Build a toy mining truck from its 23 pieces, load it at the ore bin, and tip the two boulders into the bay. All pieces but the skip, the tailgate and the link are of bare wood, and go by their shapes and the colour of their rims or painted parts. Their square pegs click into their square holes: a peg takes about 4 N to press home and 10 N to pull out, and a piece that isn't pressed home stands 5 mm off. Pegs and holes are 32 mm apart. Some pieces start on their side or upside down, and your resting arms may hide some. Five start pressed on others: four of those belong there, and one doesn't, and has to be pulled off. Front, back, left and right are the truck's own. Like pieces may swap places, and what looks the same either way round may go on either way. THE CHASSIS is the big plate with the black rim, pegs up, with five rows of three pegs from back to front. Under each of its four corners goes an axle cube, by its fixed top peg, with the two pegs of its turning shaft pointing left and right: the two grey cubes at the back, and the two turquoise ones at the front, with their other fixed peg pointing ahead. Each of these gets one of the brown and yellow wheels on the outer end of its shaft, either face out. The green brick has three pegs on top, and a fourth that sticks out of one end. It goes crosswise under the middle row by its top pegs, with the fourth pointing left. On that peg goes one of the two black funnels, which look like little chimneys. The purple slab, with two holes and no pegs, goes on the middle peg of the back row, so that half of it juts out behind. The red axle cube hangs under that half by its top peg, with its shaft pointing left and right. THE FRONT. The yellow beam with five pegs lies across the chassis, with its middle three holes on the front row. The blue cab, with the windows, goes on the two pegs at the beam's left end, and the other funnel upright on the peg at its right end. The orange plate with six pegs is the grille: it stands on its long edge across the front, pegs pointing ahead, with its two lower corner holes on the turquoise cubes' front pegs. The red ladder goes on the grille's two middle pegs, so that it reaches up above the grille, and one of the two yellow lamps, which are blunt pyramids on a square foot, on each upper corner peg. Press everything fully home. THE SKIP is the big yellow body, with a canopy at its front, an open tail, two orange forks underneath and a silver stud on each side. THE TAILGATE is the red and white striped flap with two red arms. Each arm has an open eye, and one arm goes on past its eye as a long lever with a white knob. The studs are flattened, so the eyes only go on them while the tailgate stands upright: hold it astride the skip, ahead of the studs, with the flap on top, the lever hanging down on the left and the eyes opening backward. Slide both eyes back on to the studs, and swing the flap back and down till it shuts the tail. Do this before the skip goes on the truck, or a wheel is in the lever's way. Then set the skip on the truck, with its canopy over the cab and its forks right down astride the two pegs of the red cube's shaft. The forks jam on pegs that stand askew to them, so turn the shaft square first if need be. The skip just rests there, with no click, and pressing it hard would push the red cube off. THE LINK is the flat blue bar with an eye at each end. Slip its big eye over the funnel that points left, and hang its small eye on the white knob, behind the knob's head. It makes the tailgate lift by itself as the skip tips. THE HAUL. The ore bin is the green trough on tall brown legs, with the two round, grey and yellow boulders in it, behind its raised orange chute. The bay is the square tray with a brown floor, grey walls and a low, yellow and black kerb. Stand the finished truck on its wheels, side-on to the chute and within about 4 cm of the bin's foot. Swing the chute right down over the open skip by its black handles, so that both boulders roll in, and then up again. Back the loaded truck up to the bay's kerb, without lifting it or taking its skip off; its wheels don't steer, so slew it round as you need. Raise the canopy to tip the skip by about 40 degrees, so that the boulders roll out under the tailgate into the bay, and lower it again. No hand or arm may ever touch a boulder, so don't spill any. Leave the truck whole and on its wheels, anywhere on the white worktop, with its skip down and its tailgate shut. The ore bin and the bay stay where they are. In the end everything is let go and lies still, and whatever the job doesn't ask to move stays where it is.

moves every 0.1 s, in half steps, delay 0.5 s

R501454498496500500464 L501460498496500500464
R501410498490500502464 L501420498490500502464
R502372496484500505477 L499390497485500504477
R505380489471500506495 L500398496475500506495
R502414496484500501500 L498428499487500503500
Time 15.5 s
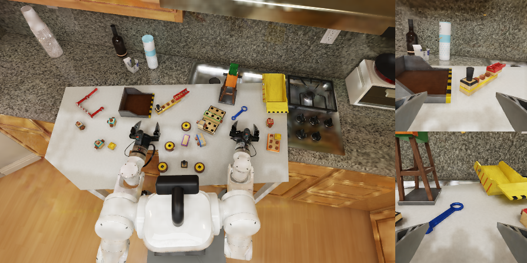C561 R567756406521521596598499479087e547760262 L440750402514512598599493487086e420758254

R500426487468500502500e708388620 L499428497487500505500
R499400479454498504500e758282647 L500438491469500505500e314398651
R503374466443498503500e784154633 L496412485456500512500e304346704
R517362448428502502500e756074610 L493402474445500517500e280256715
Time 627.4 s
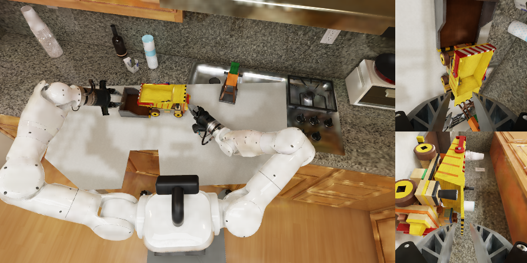C561 R491732417431506572491400500021e583669331 L417708407552570550489448585027e381654292

R492504512
R489502513
R489502513
R492504507
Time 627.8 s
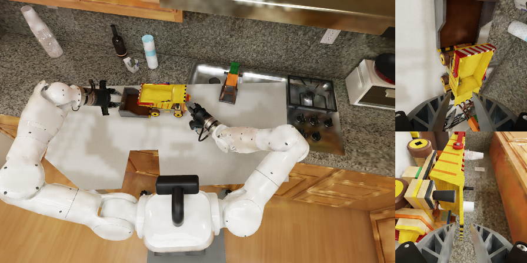C561 R487732422431506572491400499021e579670335 L417708407552570550489448585027e381654292

R495504506
R494502508
R495502506
hold
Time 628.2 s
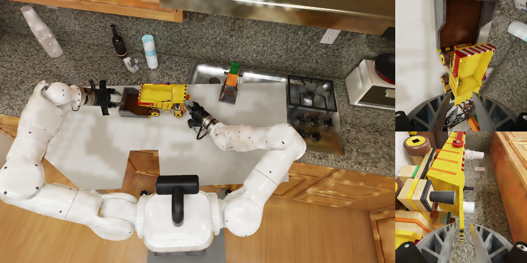C561 R485732425431506572491400499021e577671336 L417708407552570550489448585027e381654292

R500502500500500500495
R500502500500500500495
R500502500500500500492
R500500500500500500493
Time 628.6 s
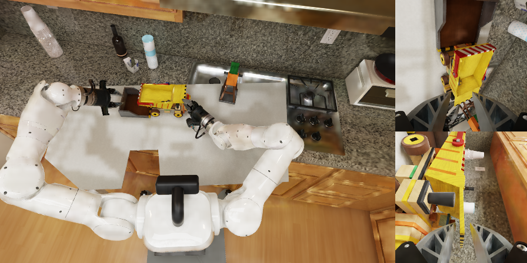C561 R484732426431506572491400499021e576671337 L417708407552570550489448585027e381654292

R500500500500500500494
R500500500500500500495
R500500500500500500495
hold
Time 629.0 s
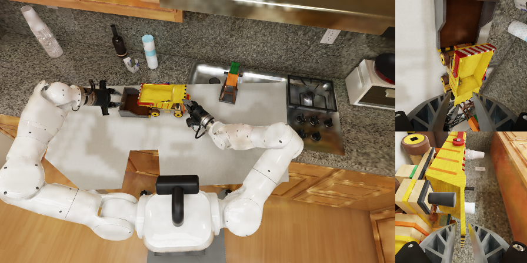C561 R484733426431506572491400499016e576671338 L417708407552570550489448585027e381654292

hold
hold
R500500500500500500506
hold
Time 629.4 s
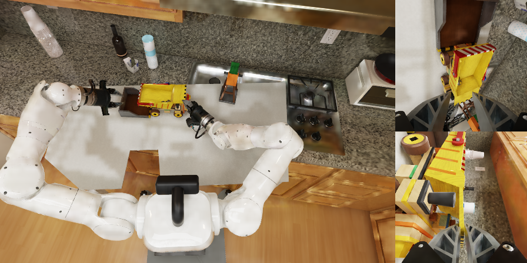C561 R484733426431505572491400499005e575671338 L417708407552570550489448585027e381654292

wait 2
R497494501500500496500
R494488499500500491500
R487476498501500485500
R483470498500500482500
R479462498501500480500
R475460497500500478500
R470460497501500476500
R470460497501498476500
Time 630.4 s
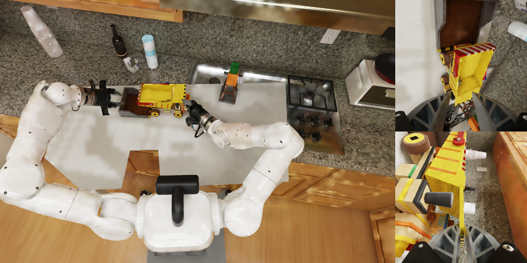C561 R483731426431509572487401500005e575668337 L417708407552570550489448585027e381654292

R468462498501498476500
R466462497501500476500
R465464498501500476500
R465466498500498478500
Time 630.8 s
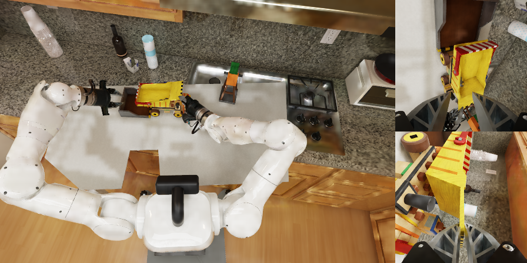C561 R479725427434520572472404500005e571658333 L417708407552570550489448585027e381654292

R465470498501498480500
R468474498501500480500
R470476498501500480500
R470478498501500480500
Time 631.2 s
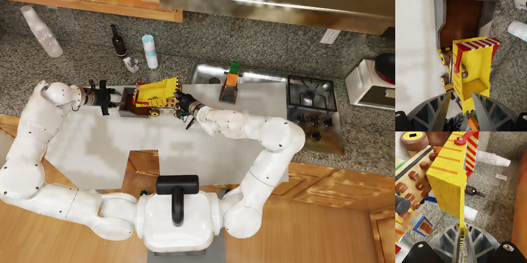C561 R473718427439531572455411500006e564648330 L417708407552570550489448585027e381654292

R471480499501500485500
R476484499500498487500
R485490499500498491500
R487492500501500494500
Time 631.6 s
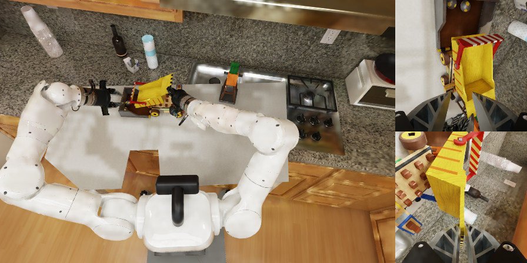C561 R468713427443539572443418500005e557641327 L417708407552570550489448585027e381654292

R487492500501500494500
R485492499499500493500e473488491
R492494498e479490492
R492494498500500496500
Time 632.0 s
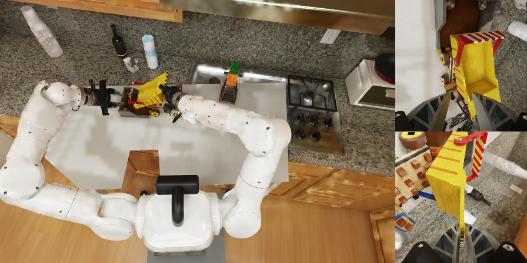C561 R462710427449546572433425500005e549637325 L417708407552570550489448585027e381654292

R493496501501500494500
R493496501
hold
hold
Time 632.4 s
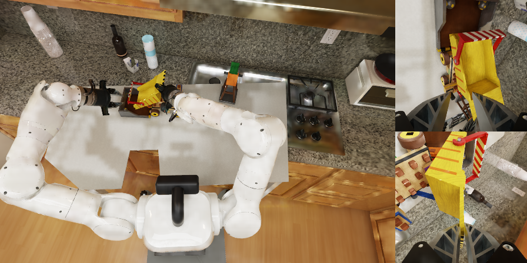C561 R459708426451549572430428500005e545636324 L417708407552570550489448585027e381654292

hold
hold
hold
hold
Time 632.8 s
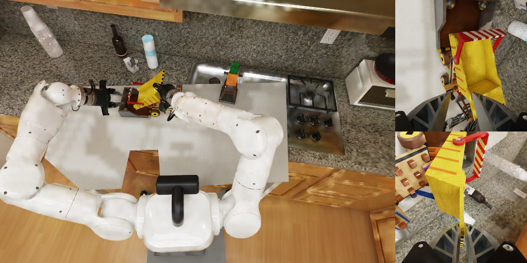C561 R458708427452550572428431500005e543635323 L417708407552570550489448585027e381654292

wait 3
R509504500500500504500
R519508498501500512500
R536520500501500521500
R547526501500500527500
R553534501498500530500
R553538501499500533500
R551544501499502533500
R549548500499502533500
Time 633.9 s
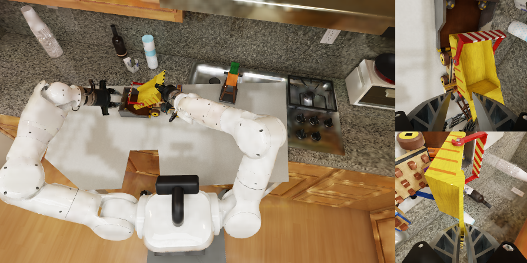C561 R460708426449547572432427500005e546636324 L417708407552570550489448585027e381654292

R547550499499500533500
R542550501500500531500
R527534500499502520500
R521530502499502515500
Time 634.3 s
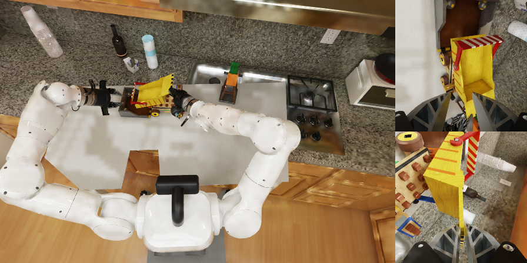C561 R470714426439534572450413500005e560644328 L417708407552570550489448585027e381654292

R520526501501500516500
R520528501500500513500
R515524501501500512500
R513520502501500512500
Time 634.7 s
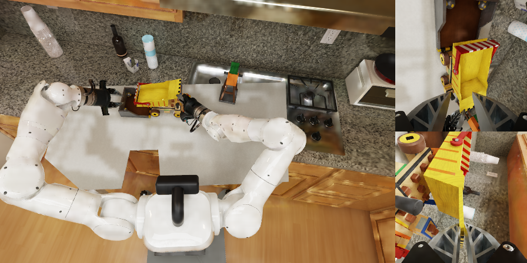C561 R478723426433520572471404500005e570656333 L417708407552570550489448585027e381654292

R511518501500500509500e499518511
R509514500501500507500e498514508
R508510502
R508512502499502506500
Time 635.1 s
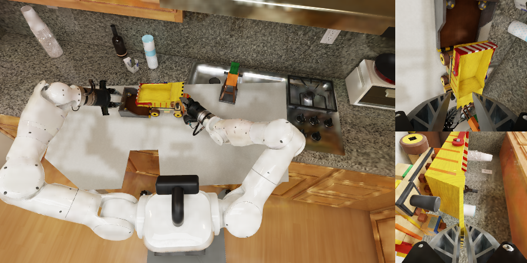C561 R481728426432513572481402499005e572662335 L417708407552570550489448585027e381654292

R508514502501502507500
R508514502499500506500
R506508501
R504502500
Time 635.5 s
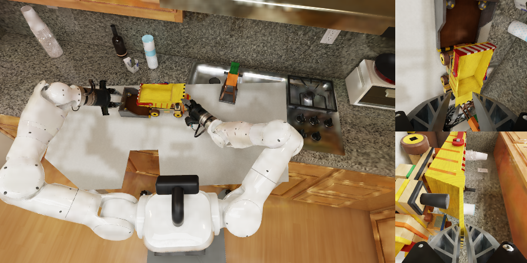C561 R483731426431509572487401499005e573666337 L417708407552570550489448585027e381654292

hold
hold
hold
hold
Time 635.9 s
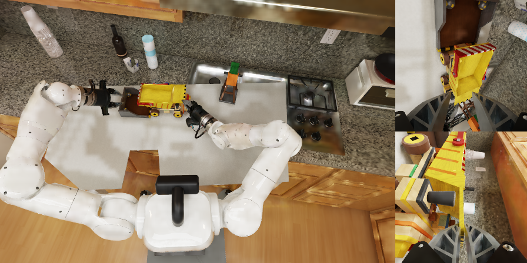C561 R483733426431506572491400499005e573669338 L417708407552570550489448585027e381654292

R502502501500502500515
R500502500500500500515
R500502500500500500510
hold
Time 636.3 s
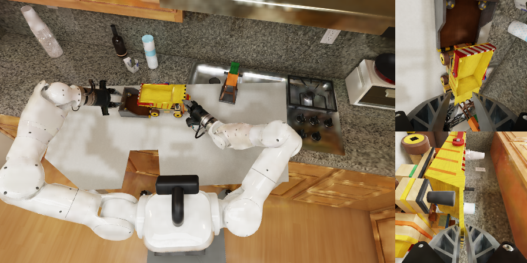C561 R484733426430506572491400499005e573669338 L417708407552570550489448585027e381654292

hold
hold
R518498482
R536498464
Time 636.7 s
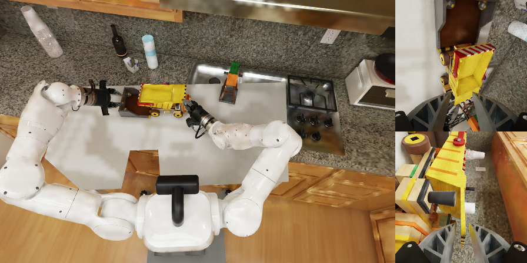C561 R484733426431506572491400499018e574669338 L417708407552570550489448585027e381654292

R543498454
R538496454
R537470456
R536444458
R520418472
R508412484
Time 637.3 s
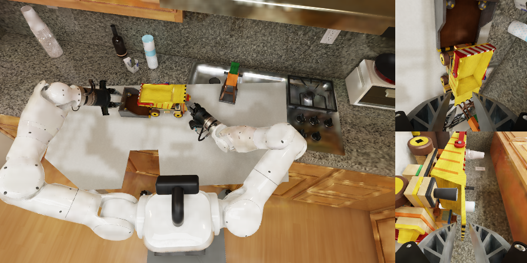C561 R489733422431506572491400499019e578668335 L417708407552570550489448585027e381654292

R504404491
R506406492
R503442495e502470463
R500480496e495486491
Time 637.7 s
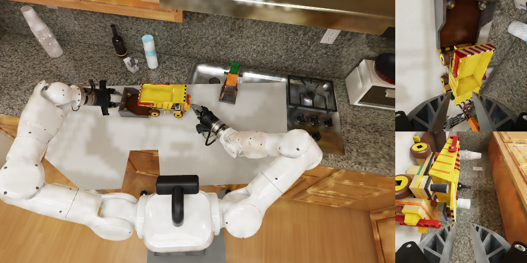C561 R496727415431506572491400499019e585663326 L417708407552570550489448585027e381654292

R499504497
hold
hold
hold
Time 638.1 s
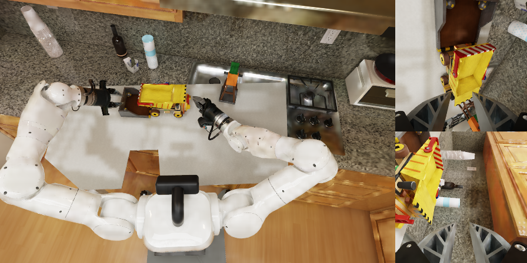C561 R498708412431506572491400499019e589655313 L417708407552570550489448585027e381654292

hold
hold
hold
hold
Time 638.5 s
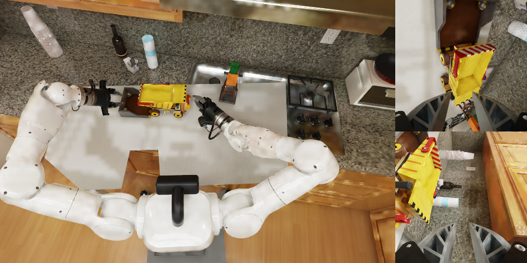C561 R498707412431506572491400499019e588653312 L417708407552570550489448585027e381654292

hold
hold
hold
hold
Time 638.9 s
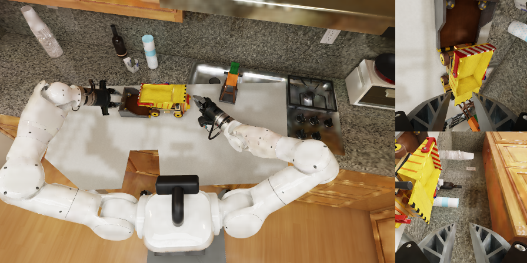C561 R498707412431506572491400499019e588653312 L417708407552570550489448585027e381654292

hold
hold
hold
hold
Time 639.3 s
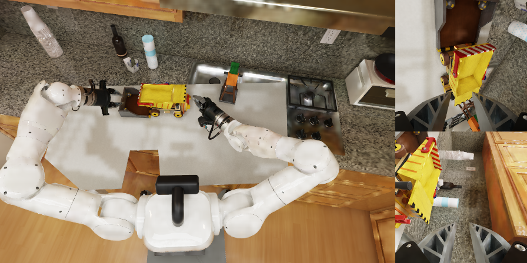C561 R498707412431506572491400499019e588653312 L417708407552570550489448585027e381654292

done
